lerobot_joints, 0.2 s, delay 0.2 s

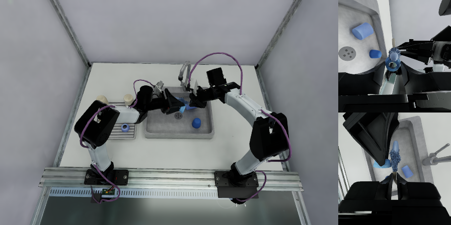R joints 20 93 71 -34 -39 -46, 336 -92 156, 20 73 -65, 97 -22 4, 11. L joints -31 104 48 41 38 -72, 320 -38 156, 34 -92 -21, -7 -25 97, 47. Camera -169 15 931, 50 0 -86, 1 -100 1
{"right_j1.pos": 19.8, "right_j2.pos": 93.2, "right_j3.pos": 70.6, "right_j4.pos": -33.7, "right_j5.pos": -38.9, "right_j6.pos": -46.2, "right_grip.pos": 12, "left_j1.pos": -31.1, "left_j2.pos": 104.0, "left_j3.pos": 48.1, "left_j4.pos": 41.0, "left_j5.pos": 37.5, "left_j6.pos": -71.6, "left_grip.pos": 52}

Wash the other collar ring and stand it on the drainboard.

{"right_j1.pos": 16.9, "right_j2.pos": 90.2, "right_j3.pos": 65.9, "right_j4.pos": -34.9, "right_j5.pos": -39.1, "right_j6.pos": -46.4, "right_grip.pos": 0, "left_j1.pos": -31.1, "left_j2.pos": 104.0, "left_j3.pos": 48.1, "left_j4.pos": 40.9, "left_j5.pos": 37.6, "left_j6.pos": -71.6, "left_grip.pos": 2}
